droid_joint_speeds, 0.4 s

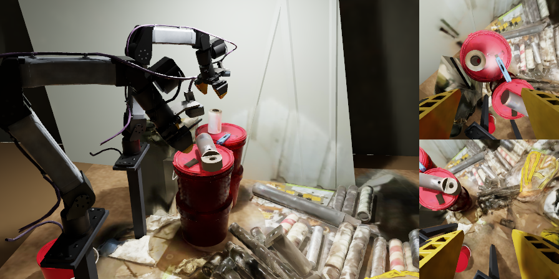R joints 33 67 62 -53 1 4, 248 -75 211, 46 27 -85, 48 -87 -1, 71. L joints 39 98 92 -67 -1 -7, 291 471 199, 22 20 -96, 72 -70 2, 93. Camera 385 -867 562, -7 92 -39, 100 8 0

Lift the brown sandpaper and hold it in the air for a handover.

[0.56, 0.50, -0.19, 0.72, -0.03, 0.03, 0.37, 0.15, 0.21, -0.05, 0.10, 0.02, 0.11, 0.00]
